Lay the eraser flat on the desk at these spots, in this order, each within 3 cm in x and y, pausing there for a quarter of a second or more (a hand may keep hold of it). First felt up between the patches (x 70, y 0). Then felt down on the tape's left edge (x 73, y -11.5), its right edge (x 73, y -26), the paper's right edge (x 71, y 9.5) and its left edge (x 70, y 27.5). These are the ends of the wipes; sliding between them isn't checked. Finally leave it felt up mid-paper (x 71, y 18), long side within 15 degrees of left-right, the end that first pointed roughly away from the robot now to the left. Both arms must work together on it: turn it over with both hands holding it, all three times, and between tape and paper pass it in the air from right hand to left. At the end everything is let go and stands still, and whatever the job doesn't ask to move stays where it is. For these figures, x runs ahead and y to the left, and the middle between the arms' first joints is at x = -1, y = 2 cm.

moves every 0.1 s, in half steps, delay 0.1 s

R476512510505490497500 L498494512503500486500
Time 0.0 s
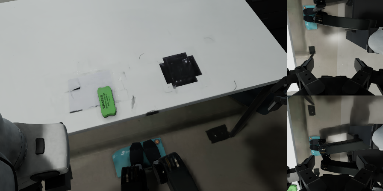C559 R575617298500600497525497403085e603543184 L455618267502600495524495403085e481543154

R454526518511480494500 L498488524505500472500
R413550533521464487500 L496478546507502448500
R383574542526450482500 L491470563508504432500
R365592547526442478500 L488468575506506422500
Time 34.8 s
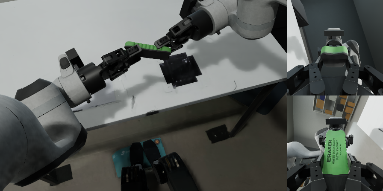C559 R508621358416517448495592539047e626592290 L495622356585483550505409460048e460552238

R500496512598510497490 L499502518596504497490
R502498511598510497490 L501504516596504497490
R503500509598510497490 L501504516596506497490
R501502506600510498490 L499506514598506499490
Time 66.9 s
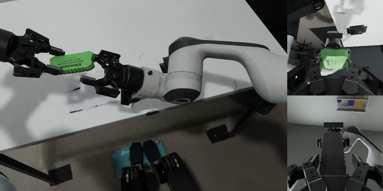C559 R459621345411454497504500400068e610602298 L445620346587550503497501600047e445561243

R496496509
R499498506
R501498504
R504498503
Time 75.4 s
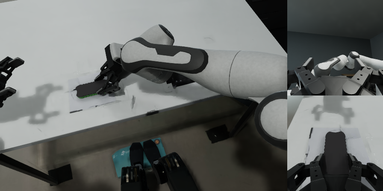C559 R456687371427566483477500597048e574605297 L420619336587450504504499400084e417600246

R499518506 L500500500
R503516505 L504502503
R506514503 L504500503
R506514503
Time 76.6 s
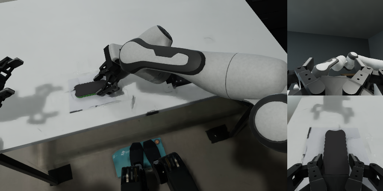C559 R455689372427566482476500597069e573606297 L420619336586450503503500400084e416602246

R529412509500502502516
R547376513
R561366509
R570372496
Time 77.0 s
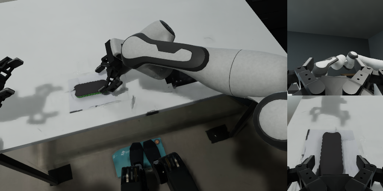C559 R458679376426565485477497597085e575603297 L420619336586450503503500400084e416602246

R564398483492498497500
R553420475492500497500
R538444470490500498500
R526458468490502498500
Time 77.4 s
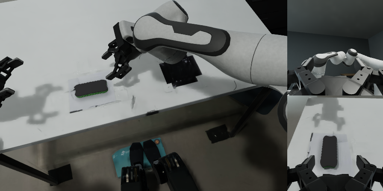C559 R465668379426566485476496597085e581596297 L420619336586450503503500400084e416602246

R516468466490502498500
R512472470492502501500
R510472469492502501500
R511472472492502501500
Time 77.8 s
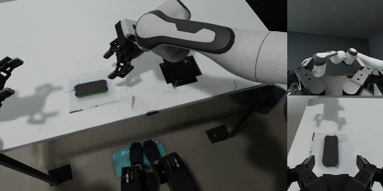C559 R466668378427566484476497597085e582594297 L420619336586450503503500400084e416601246

R511472474492502501500
R511470475492502501500
R509474473492502501500
R505484470494500499500
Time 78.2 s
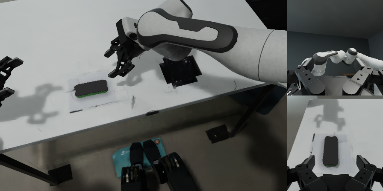C559 R468664379426565485478497597085e583592296 L420619336587450503503500400084e416601246

R499500469494498499500
R495512473
R493516484
R494512497
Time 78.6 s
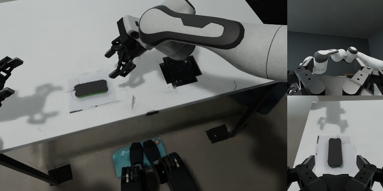C559 R468663374427566482476500597085e585589296 L420619336586450503503500400084e416601246

R497506508
R498502512
R498502512
R496502511
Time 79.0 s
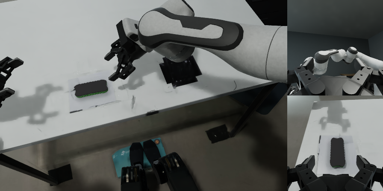C559 R468664374427566482476501597085e585589296 L421619336586450503503499400084e416601246

R496500509
R494500509
R495500507
R495500507
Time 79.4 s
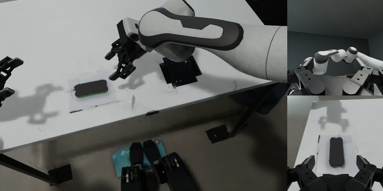C559 R468664374427566482477500597085e585589296 L421619336586450503503499400084e416601246

R493502505
R493504503
R494504501
R496502499
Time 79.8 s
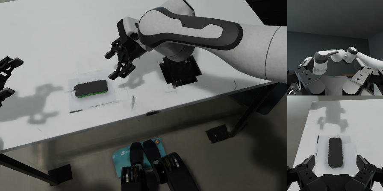C559 R468664375426565483477500597085e585590296 L421619336586450503503499400084e416601246

hold
hold
R504498499
R504498499
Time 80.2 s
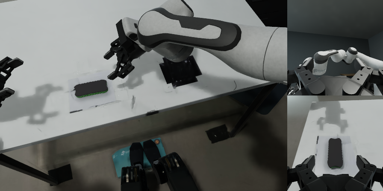C559 R467664375426565483477500597085e584590296 L421619336586450503503499400084e416601246

R504500499
R503500496
R503500496
R503500496
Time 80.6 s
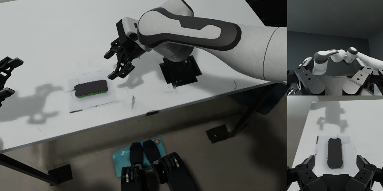C559 R467664375426565483477500597085e584590296 L421619336586450503503499400084e416601246

R503500496
hold
hold
hold
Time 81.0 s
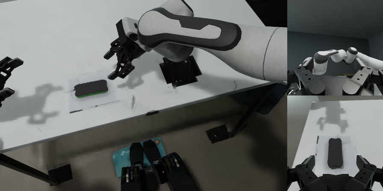C559 R467664375426565482477500597085e584590296 L421619336586450503503499400084e416601246

hold
hold
hold
hold
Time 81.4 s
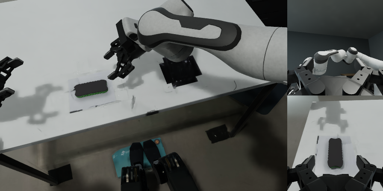C559 R467664375426565482477500597085e584590296 L421619336586450503503499400084e416601246

done
